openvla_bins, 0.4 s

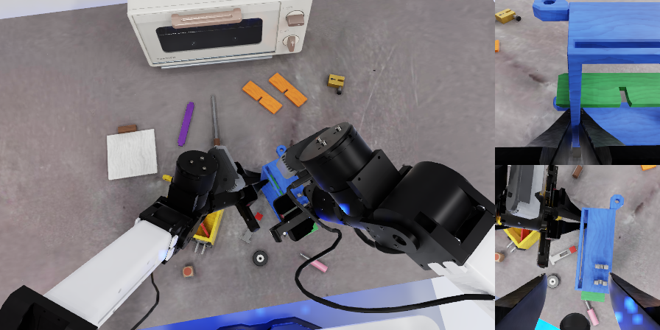R 79 46 550, -31 2 95, 83 -48 29, 52. L 32 30 724, 77 -20 61, 47 82 -32, 6. Camera 764, 0 -34 -94

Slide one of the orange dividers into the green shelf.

116 55 166 152 104 119 152 154 134 122 129 128 127 0
